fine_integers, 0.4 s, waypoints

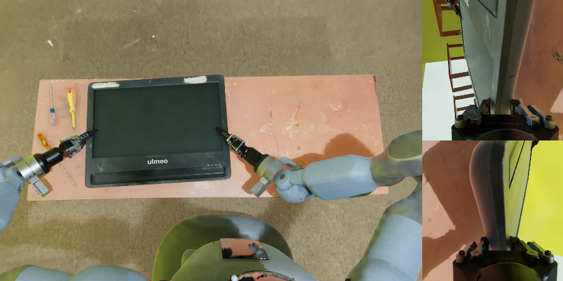R 440 44 58, 62 73 -29, 8 30 95, 32. L 420 452 55, 63 -72 -29, -10 29 -95, 30. Camera 163 60 1095, 23 1 -97, 4 -100 0
43971,4406,5806,6149,21070,14912,3218,41977,45158,5508,-6473,20974,-14914,3028

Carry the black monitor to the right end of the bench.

44223,4927,7510,5990,20801,15232,0,42999,45354,7662,-6295,20540,-15039,0
